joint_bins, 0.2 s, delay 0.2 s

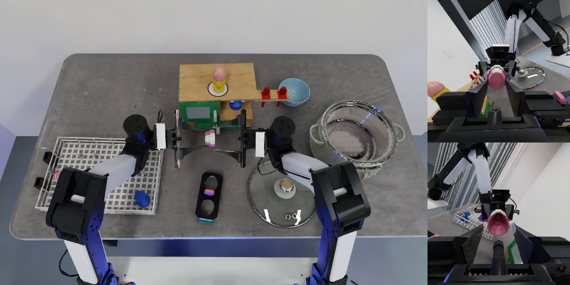R joints 18 116 64 62 -73 -24, 380 -7 196, -2 100 3, 86 0 51, 61. L joints -15 111 60 53 74 31, 380 31 198, 2 -100 0, -86 -2 -50, 40. Camera -4 8 915, 46 -1 -89, 0 -100 1

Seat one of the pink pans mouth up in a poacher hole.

128 127 128 128 128 128 20 128 128 128 128 128 128 0
